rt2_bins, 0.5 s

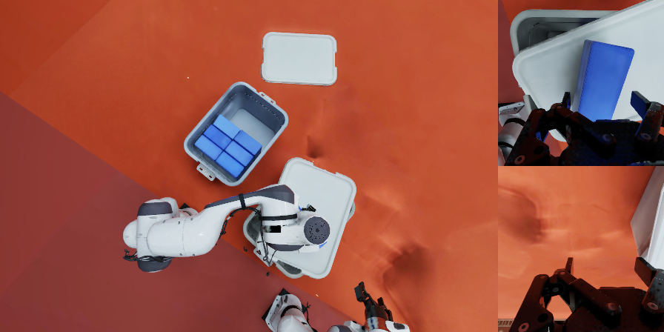R 351 -447 407, 50 -1 -86, 1 100 -1, 88. L 380 -28 476, 5 -5 -100, 100 -3 5, 88. Camera 310 164 1394, 13 10 -99, 63 -77 0

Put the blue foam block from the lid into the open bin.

0 128 128 128 128 128 128 0 129 104 130 135 133 105 0
